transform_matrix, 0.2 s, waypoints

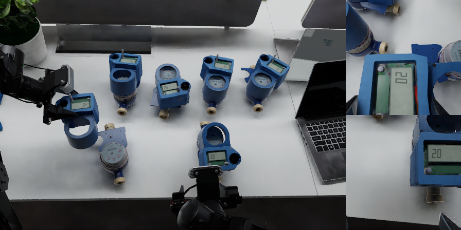R 214 -94 125, 73 13 -67, 15 -99 -2, 88. L 421 259 174, 14 -69 -71, -98 -21 2, 69. Camera -1 0 871, 50 -2 -87, 3 -100 4
right matrix: 0.663 0.152 0.733 0.214 0.089 -0.988 0.125 -0.094 0.743 -0.018 -0.669 0.125; gripper: 0.088
left matrix: 0.162 -0.977 0.137 0.421 -0.693 -0.212 -0.689 0.259 0.702 0.017 -0.712 0.174; gripper: 0.069

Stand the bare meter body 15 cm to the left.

right matrix: 0.633 0.168 0.756 0.206 0.103 -0.986 0.134 -0.131 0.768 -0.007 -0.641 0.126
left matrix: 0.176 -0.970 0.170 0.418 -0.685 -0.245 -0.686 0.228 0.707 0.004 -0.707 0.187; gripper: 0.049
